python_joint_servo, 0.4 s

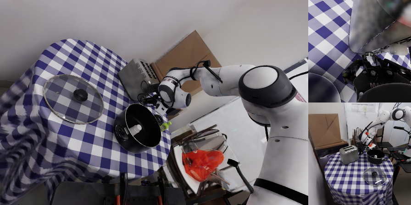R joints -9 51 7 -97 102 178 32, 694 -102 45, 56 7 -83, 55 -78 30, 28. Camera 69 424 512, 64 -62 -45, -14 -67 73
arm.servo_j([-0.163, 0.887, 0.116, -1.699, 1.786, 3.115, 0.563])
arm.gripper.move(0.028)

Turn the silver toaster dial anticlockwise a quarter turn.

arm.servo_j([-0.161, 0.921, 0.119, -1.635, 1.825, 3.137, 0.526])
arm.gripper.move(0.000)
